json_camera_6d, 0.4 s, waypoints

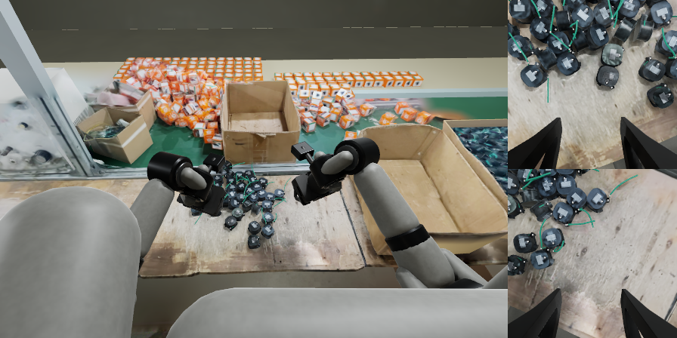R 137 65 673, -18 37 91, 90 -31 31, 49. L -113 95 674, 15 38 91, 93 26 -26, 48. Base. Camera 696, 0 -70 -72
{"right": {"position": [0.137, 0.065, 0.673], "rotation": [-0.396, -0.875, 0.279, 0.900, -0.310, 0.308], "gripper": 0.049}, "left": {"position": [-0.113, 0.095, 0.674], "rotation": [0.332, -0.889, 0.316, 0.932, 0.256, -0.257], "gripper": 0.048}, "base": [0.000, 0.000, 0.000]}

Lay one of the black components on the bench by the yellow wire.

{"right": {"position": [0.137, 0.065, 0.673], "rotation": [-0.396, -0.875, 0.279, 0.900, -0.309, 0.308], "gripper": 0.049}, "left": {"position": [-0.030, 0.163, 0.676], "rotation": [0.584, -0.769, 0.261, 0.780, 0.442, -0.443], "gripper": 0.048}, "base": [0.000, 0.000, 0.000]}
